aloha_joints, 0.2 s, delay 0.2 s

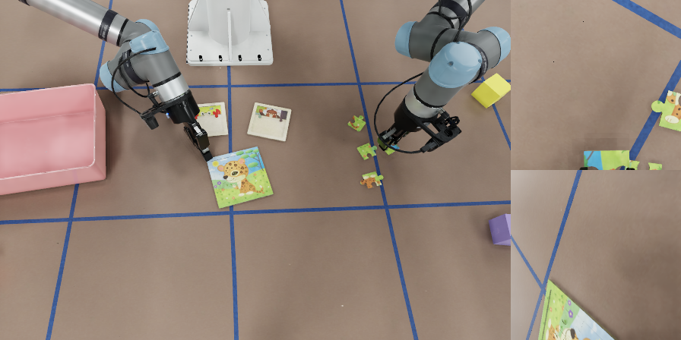R joints 16 -63 82 -34 68 133, 444 -68 18, 60 38 -71, -60 -37 -71, 0. L joints -43 -98 -99 -110 -119 -87, 438 417 47, 0 0 -100, 49 -87 0, 38. Camera 849 2 815, -41 6 -91, 6 100 4
[-0.751, -1.713, -1.732, -1.928, -2.070, -1.519, 0.43, 0.280, -1.100, 1.434, -0.600, 1.190, 2.329, 0.00]

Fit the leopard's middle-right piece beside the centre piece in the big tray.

[-0.759, -1.820, -1.860, -1.690, -2.075, -1.816, 0.00, 0.280, -1.100, 1.434, -0.600, 1.190, 2.329, 0.00]
